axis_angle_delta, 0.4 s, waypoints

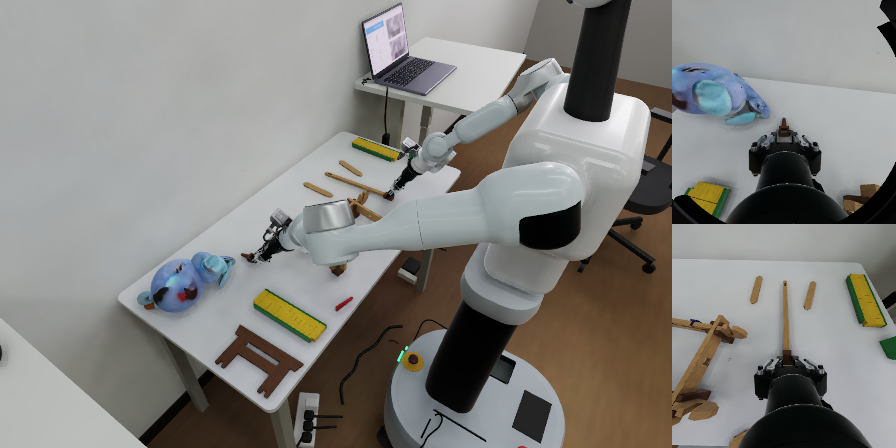R 499 -315 17, 49 1 -87, 1 -100 0, 22. L 707 200 14, 70 11 -71, 16 -99 0, 24. Camera -2 800 962, 41 -62 -67, -84 -55 0

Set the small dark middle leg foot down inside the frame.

right position: -1.0 -1.9 4.3; rotation: -0.02 0.00 1.00 9.7; gripper: 0.0
left position: -0.8 -0.9 4.9; rotation: 0.61 -0.58 -0.54 9.5; gripper: 0.0
